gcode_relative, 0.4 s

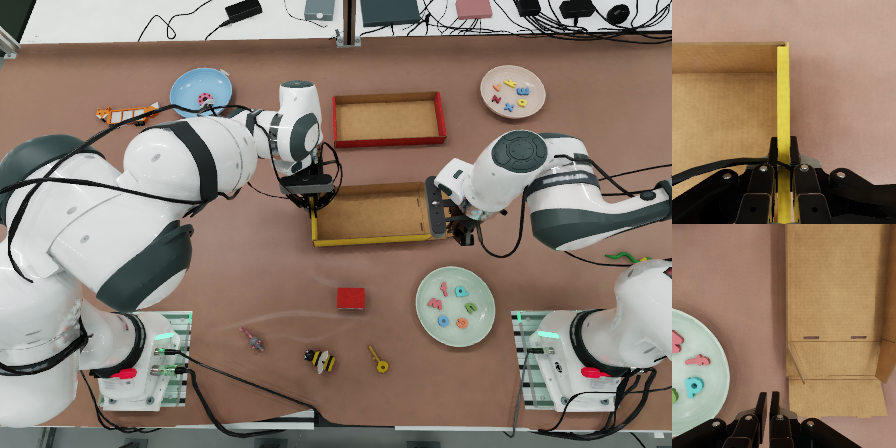R 247 -236 147, -1 -1 -100, 100 3 -1, 7. L 330 105 47, -48 -2 -88, -4 100 0, 10. Camera -12 26 938, 33 2 -94, -1 -100 -2

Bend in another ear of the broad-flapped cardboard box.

T1 G91 G1 X-2.7 Y-0.3 Z-42.7 A0.1 B-0.2 C0.6 S0.0
T2 G91 G1 X-0.4 Y-0.3 Z1.1 A-0.1 B-0.1 C0.0 S0.4
